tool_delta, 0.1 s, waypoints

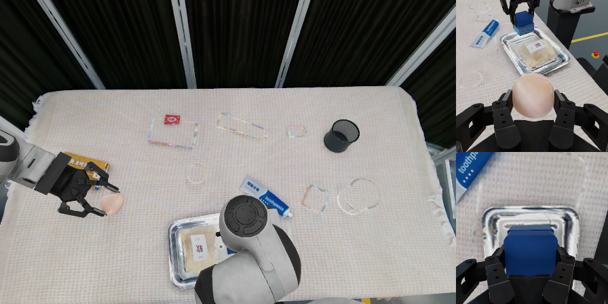R 33 761 84, 0 100 0, 17 0 -99, 57. L -303 689 171, 72 64 -27, -35 -1 -94, 51. Camera 857, 1 91 41, 100 -1 0

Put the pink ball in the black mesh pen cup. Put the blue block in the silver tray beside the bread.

R488502524501500500486 L500514489500509500501
